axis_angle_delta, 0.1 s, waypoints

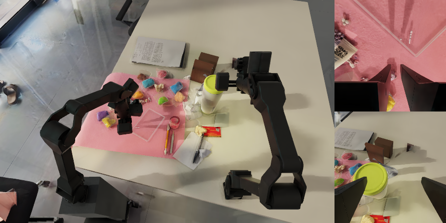R 357 -317 283, 76 -2 -65, -3 -100 1, 86. L 312 139 34, 0 0 -100, -99 -13 0, 14. Camera -125 -46 856, 51 -1 -86, -2 -100 0

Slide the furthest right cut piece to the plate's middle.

right position: 0.0 0.0 0.0
left position: -0.8 -4.6 -0.6; rotation: -0.02 -0.01 -1.00 3.6; gripper: 1.4
